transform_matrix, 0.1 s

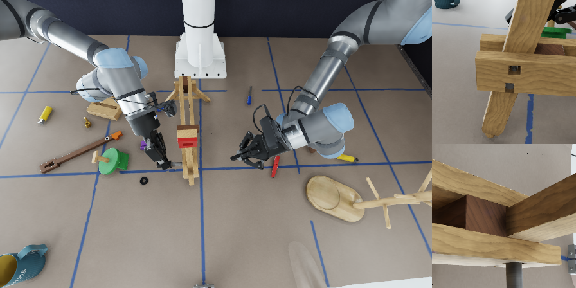R 624 -115 164, 66 30 -68, 71 5 71, 19. L 609 105 149, 10 -79 -60, -99 -13 0, 0. Camera 807 5 703, -41 7 -91, 6 100 5
right matrix: -0.247 0.706 0.663 0.624 0.952 0.049 0.303 -0.115 0.181 0.706 -0.684 0.164; gripper: 0.019
left matrix: 0.079 -0.991 0.104 0.609 -0.598 -0.130 -0.791 0.105 0.798 0.000 -0.603 0.149; gripper: 0.000

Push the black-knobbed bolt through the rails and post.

right matrix: -0.245 0.707 0.663 0.623 0.952 0.047 0.303 -0.096 0.183 0.705 -0.685 0.163; gripper: 0.000
left matrix: 0.079 -0.992 0.103 0.609 -0.598 -0.130 -0.791 0.105 0.798 0.001 -0.603 0.149
